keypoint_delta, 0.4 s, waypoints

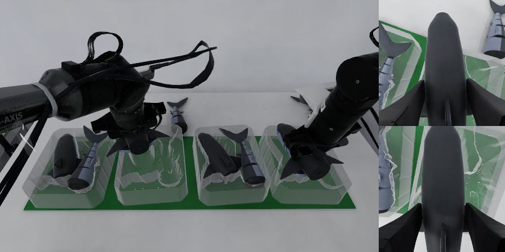R 252 388 321, 2 98 20, 98 -7 21, 50. L -125 377 379, -13 88 46, 93 -6 37, 50. Camera 507, 0 70 72, 100 0 0

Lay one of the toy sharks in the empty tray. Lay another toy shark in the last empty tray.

R515494529499494509471498517 L520510476477500498503498500
